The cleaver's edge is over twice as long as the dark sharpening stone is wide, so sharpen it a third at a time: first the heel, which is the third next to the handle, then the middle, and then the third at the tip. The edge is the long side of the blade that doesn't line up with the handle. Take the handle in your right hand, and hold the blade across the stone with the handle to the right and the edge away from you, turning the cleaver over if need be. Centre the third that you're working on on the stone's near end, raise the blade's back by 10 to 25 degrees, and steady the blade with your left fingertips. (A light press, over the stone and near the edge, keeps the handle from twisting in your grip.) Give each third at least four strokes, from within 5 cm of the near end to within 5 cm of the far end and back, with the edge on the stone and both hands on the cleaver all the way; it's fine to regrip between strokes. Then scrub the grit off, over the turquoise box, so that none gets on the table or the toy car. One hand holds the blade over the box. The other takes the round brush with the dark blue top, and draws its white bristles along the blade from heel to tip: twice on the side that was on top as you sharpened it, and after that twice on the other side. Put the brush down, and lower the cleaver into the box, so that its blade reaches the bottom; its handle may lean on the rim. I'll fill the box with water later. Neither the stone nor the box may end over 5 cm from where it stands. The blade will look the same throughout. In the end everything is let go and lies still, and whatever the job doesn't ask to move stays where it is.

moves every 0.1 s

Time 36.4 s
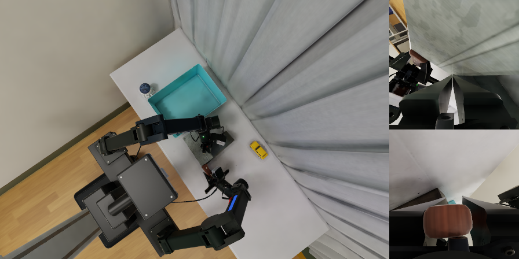C585 R513745216431552551428457446022 L519740239527562426521571568000

R521496516499499500500 L512510519504498502500
R522496516 L512510519504498503500
R522497516 L512510519504498503500
R521497516501499501500 L512510518503499503500
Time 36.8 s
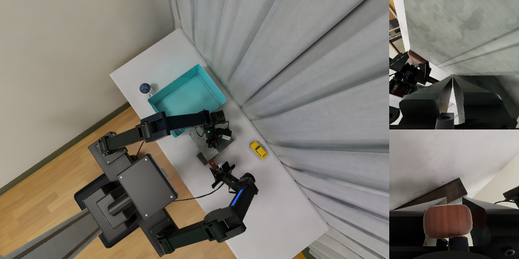C585 R521745223431552549428457445022 L527740246530563428521569569000

R521497516 L512510518503499503500
R520496516 L511511519503499503500
R520496516 L511511518503498502500
R520496517500500500500 L511511518503498502500
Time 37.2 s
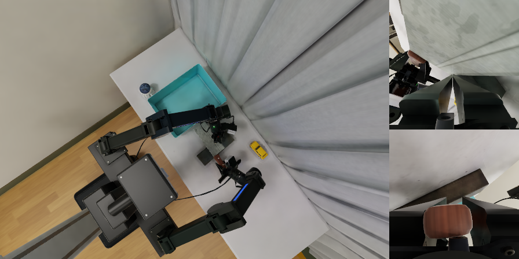C585 R529745229430552549429457444022 L534740252533563430521568570000

R520496517 L512511518503499503500
R515496513 L507511513502499504500
R509496508 L501511509502500504500
R505493503502500499500 L495506498503501502500
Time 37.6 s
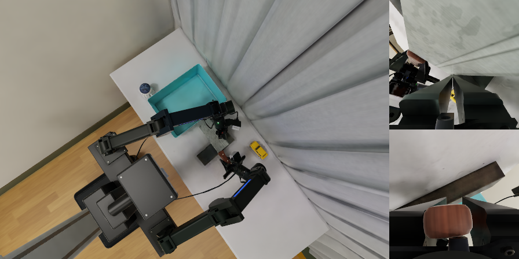C585 R533745233430552548429457444022 L539740257535563430521567571000

R502491499503500497500 L490501490504501499500
R495493492503501497500 L484502485503502500500
R491494488504502496500 L482504482502502501500
R488495487504502497500 L479506482501502502500
